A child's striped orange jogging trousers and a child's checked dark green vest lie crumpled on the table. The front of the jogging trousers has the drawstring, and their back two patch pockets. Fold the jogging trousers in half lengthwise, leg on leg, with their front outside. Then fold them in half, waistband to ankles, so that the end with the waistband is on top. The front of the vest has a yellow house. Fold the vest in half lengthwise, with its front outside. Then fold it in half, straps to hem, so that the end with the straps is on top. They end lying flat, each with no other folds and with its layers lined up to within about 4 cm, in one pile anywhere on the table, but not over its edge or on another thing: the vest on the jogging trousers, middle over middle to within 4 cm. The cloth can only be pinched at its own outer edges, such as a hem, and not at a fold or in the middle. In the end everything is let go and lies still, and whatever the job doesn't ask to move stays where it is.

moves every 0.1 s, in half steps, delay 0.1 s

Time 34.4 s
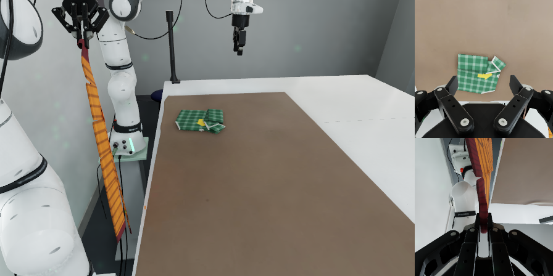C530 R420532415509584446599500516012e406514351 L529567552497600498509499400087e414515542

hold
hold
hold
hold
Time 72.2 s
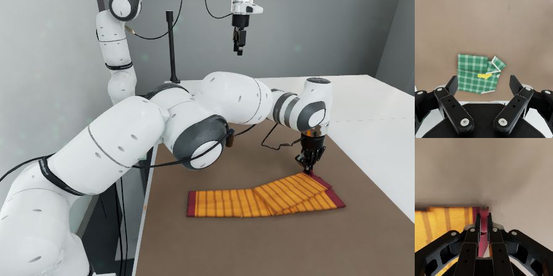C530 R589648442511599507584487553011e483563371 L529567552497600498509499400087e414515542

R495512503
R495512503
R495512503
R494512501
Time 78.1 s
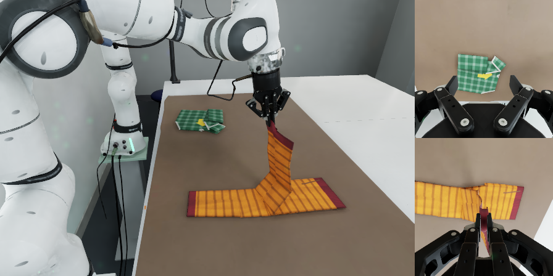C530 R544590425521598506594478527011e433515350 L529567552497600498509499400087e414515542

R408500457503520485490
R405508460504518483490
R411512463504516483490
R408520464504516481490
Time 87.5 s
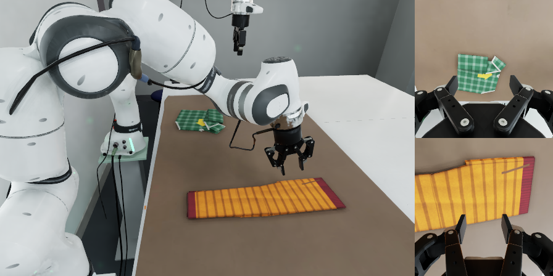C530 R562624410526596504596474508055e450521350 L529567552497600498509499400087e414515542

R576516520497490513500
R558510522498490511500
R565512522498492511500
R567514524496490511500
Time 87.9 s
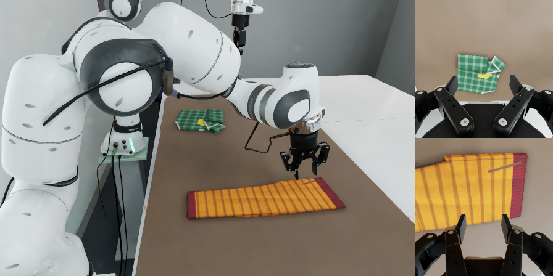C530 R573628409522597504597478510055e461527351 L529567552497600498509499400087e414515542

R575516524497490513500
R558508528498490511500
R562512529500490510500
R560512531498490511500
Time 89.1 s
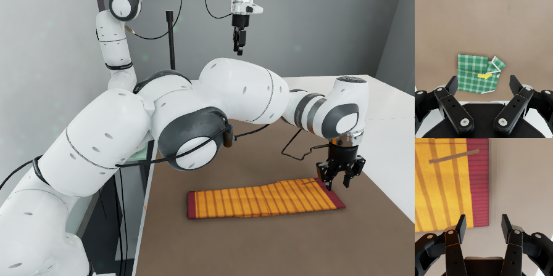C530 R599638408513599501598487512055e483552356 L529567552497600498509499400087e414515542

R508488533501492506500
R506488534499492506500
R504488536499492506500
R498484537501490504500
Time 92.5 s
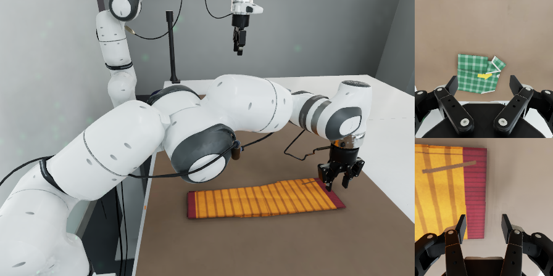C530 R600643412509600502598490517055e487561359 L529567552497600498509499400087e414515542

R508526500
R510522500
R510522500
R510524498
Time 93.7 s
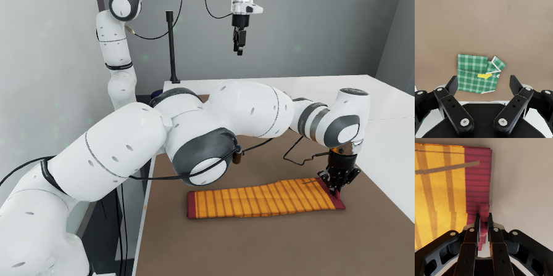C530 R600648413510599503598490517013e487562359 L529567552497600498509499400087e414515542

R505518497498502498487
R505518497500502498487
R505518497
R505518497
R505518497
R505518497
R505518497
R505518497
R505518497
R505518497
R505518497
R505518497
R505518497
R505518497
R505518497
R505518497
R505518497
R505518497
R505518497
R497494497498502500490
R487472495
R470434495497502503490
R453398492497502505490
R438364490495502507490
R427344486496504509490
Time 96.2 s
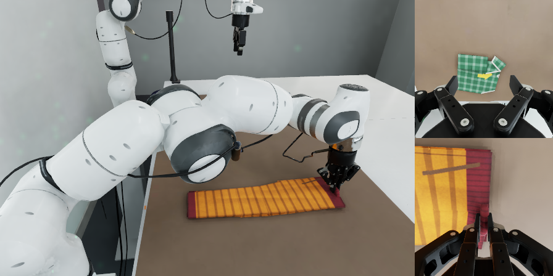C530 R599643413509600503598490518013e486559358 L529567552497600498509499400087e414515542

R421338485496504511490
R417344486498504511490
R418350490499504513490
R418356490501504512490
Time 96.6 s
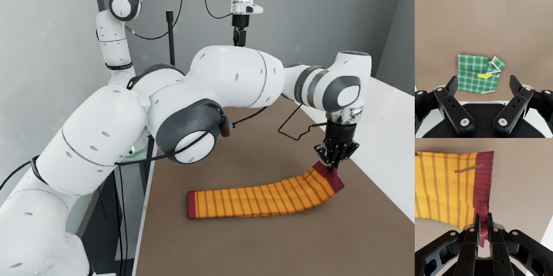C530 R591621412507600500598493518013e480548357 L529567552497600498509499400087e414515542

R423366493501504512490
R429374494501504512490
R448410496502504510490
R465442500504504507490
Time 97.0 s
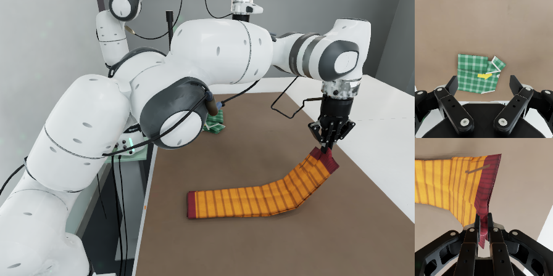C530 R582604410503600499598498518013e475541355 L529567552497600498509499400087e414515542

R478468503505504505490
R482480504505504505490
R482480504505504505490
R482480504505504505490
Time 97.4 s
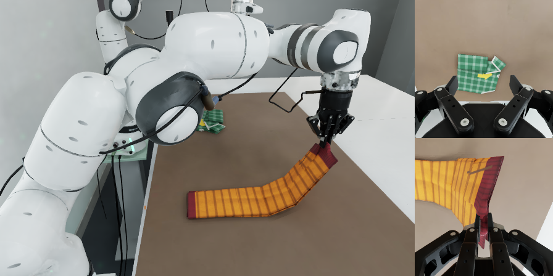C530 R581601410502600499598498518013e474540355 L529567552497600498509499400087e414515542

R484480502503504503490
R490480500
R494484499
R496492501
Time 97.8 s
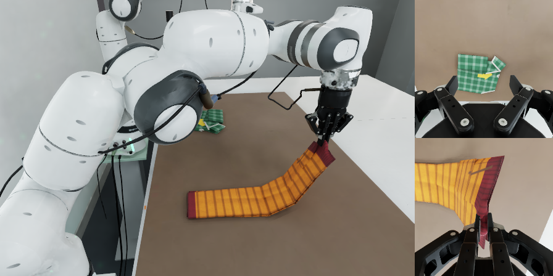C530 R579599410500600500599500516013e473539355 L529567552497600498509499400087e414515542

hold
hold
R502504500
R502504500
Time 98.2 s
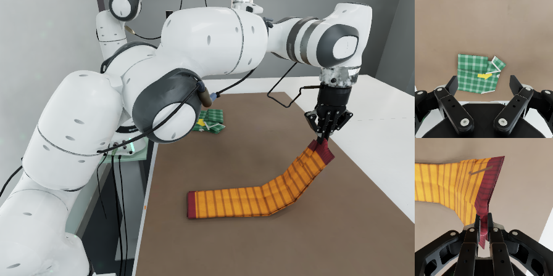C530 R579598410500600500599500516013e473538355 L529567552497600498509499400087e414515542

R502504500
R502504500
R502504500
R502504500
R502504500
R502504500
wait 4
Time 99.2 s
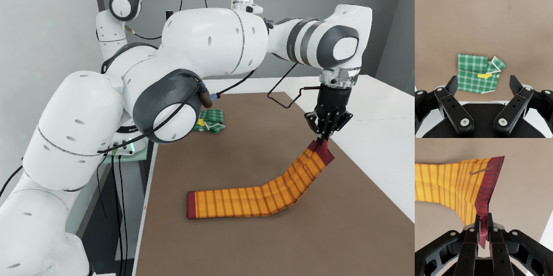C530 R579598410500600500599500516013e472538355 L529567552497600498509499400087e414515542

hold
R485480495
R467462491498502500490
R441434483496504499490
R415410476494506499490
R393394471492508500490
R384388467490508500490
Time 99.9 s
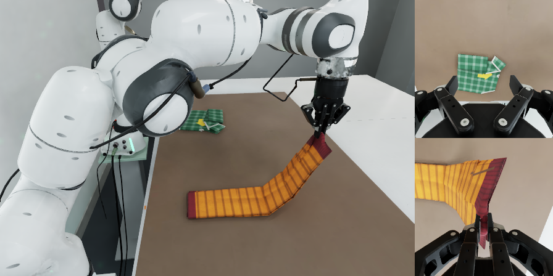C530 R574590409501600499599499514012e468534354 L529567552497600498509499400087e414515542

R381390464490510500490
R383396463490510500490
R386400460490510500490
R390404459490510500490
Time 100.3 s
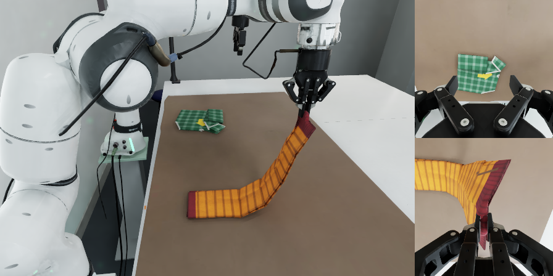C530 R560575406501600495599500511012e457525352 L529567552497600498509499400087e414515542

R402406447492518500490
R411410434494524499490
R448438417496534499490
R482464404498538500490
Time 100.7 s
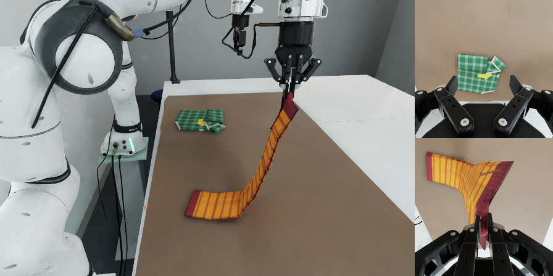C530 R546560401500600490600500503012e446519350 L529567552497600498509499400087e414515542

R502488411500536502490
R516500410500536502490
R523502411500538502490
R521500419502536502490
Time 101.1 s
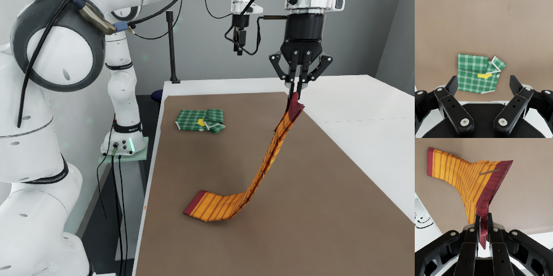C530 R546556386499599489599499483012e443517347 L529567552497600498509499400087e414515542

R520498417502534502490
R522496415502534502490
R522496415502534502490
R519494412502536502490
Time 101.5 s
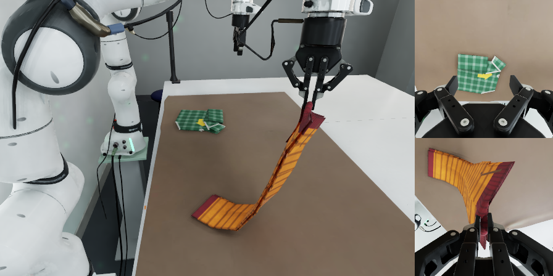C530 R550556373497599489594499466012e443517345 L529567552497600498509499400087e414515542

R514494411504538501490
R512492426504534501490
R507492423504536501490
R504490419502536502490
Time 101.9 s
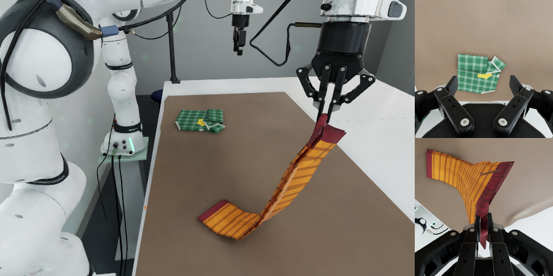C530 R552557360495599489586499450012e444518342 L529567552497600498509499400087e414515542

R503490421502536500490
R497488416504536499490
R493488413504538499490
R488488419504536499490
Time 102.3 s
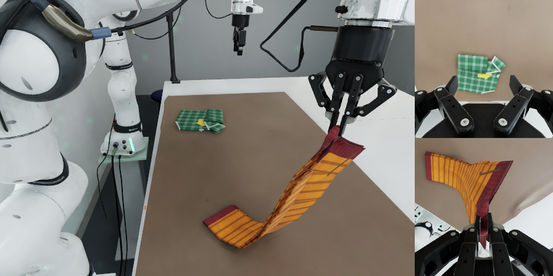C530 R553557347493599490576499435012e444518340 L529567552497600498509499400087e414515542

R477488417504538499490
R469486417504538499490
R465488426502536500490
R456490424502536500490
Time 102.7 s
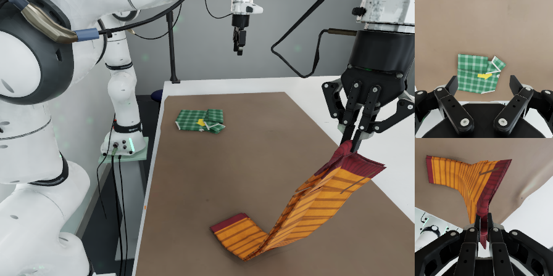C530 R552557334492599492562499422012e444517337 L529567552497600498509499400087e414515542

R448492424502538500490
R447494430502536500490
R446500426502538500490
R448506424502540500490
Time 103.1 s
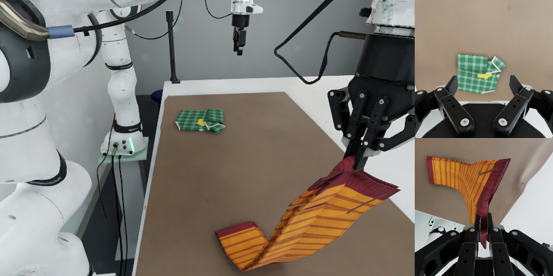C530 R548557324490599493549499413012e441516336 L529567552497600498509499400087e414515542

R454508433502536498490
R461518429503528495490
R469528427503520493490
R475532426503516493490
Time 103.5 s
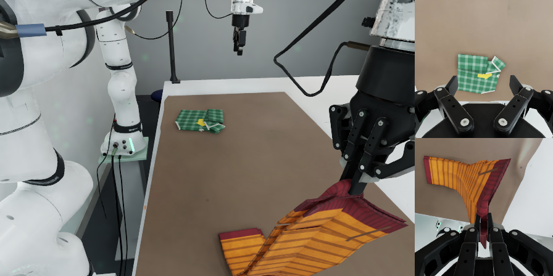C530 R542559311488599495532499405012e437515334 L529567552497600498509499400087e414515542

R481542426505512493490
R485548425504508491490
R490550428504506491490
R491548432502502491490
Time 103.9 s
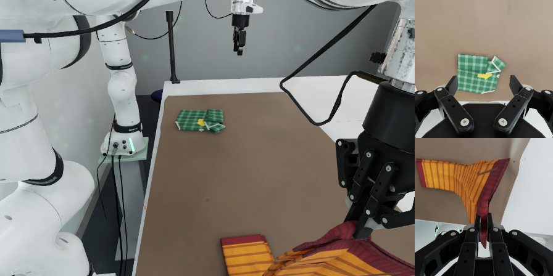C530 R541566300489599497524500403012e435515333 L529567552497600498509499400087e414515542

R491540443502500491490
R493532452502500491490
R493524461503498493490
R495516468503498493490
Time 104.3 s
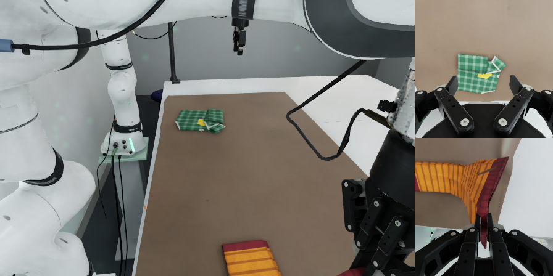C530 R540573291490599497521499402012e435515332 L529567552497600498509499400087e414515542

R496512472503498493490
R499508476503498493490
R499508478503496493490
R499506478503496493490
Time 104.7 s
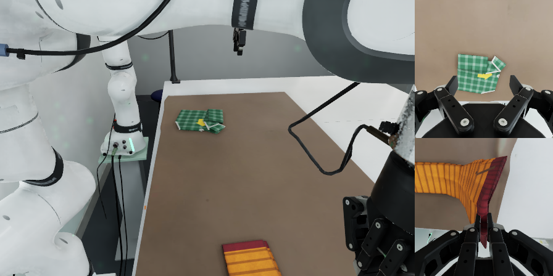C530 R540576288491600497520499402012e435515331 L529567552497600498509499400087e414515542

R501506477503496493490
R501508477503496493490
R502504481503496493490
R501502485503496493490
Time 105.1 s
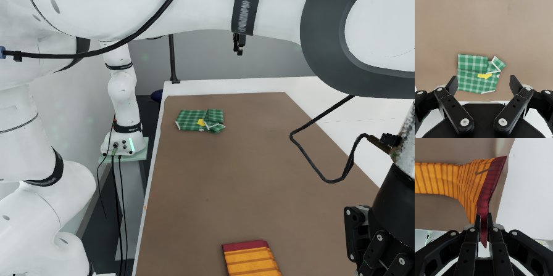C530 R540578286491600498520499402012e434515331 L529567552497600498509499400087e414515542

R502498489501496496490
R502496491501496496490
R502496491501496496490
R502496491501496496490
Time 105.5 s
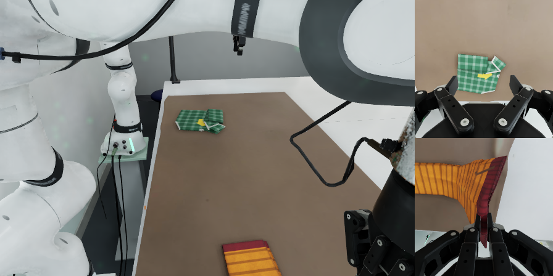C530 R540579285492600498520500402012e434515331 L529567552497600498509499400087e414515542

R500496492
R499496494
R498496498
hold
